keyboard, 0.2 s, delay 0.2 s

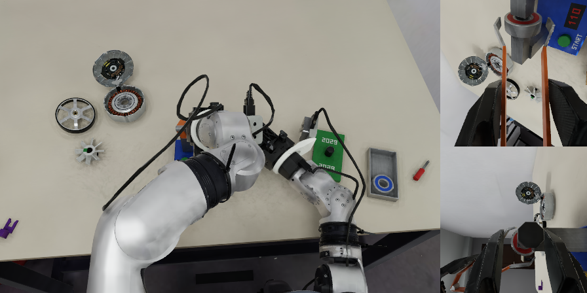R 56 580 377, -67 0 74, 0 100 0, 37. L -44 518 334, -31 79 53, 2 56 -83, 37. Camera 687, 0 87 50, 100 0 0

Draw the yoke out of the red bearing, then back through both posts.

R> x21 L> r1 x3
